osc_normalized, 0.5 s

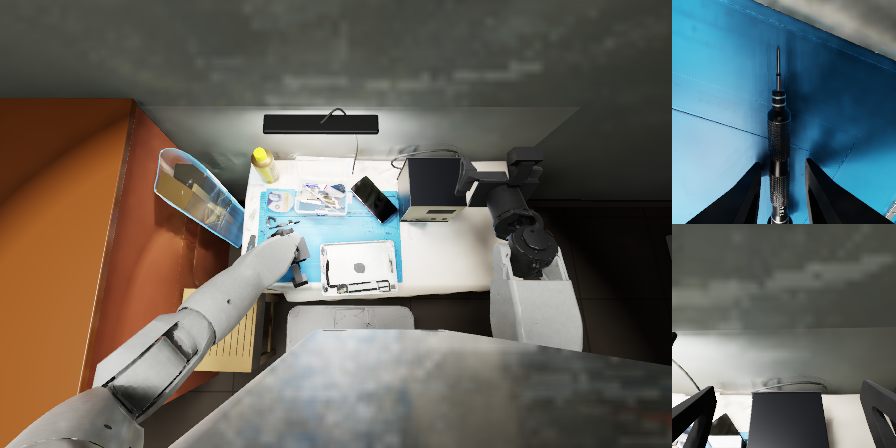R 445 -234 482, 93 2 -37, 1 -100 -1, 89. L 331 193 11, -1 0 -100, -34 94 1, 28. Base. Head 0 75. Camera 159 59 1072, 26 0 -97, 0 -100 0

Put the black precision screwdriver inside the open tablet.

[0.000, 0.000, 0.000, 0.000, 0.000, 0.000, -0.98, 0.004, -0.006, -0.001, 0.001, 0.002, -0.007, 0.75, 0.000, 0.000, 0.002, 0.000, 0.000]
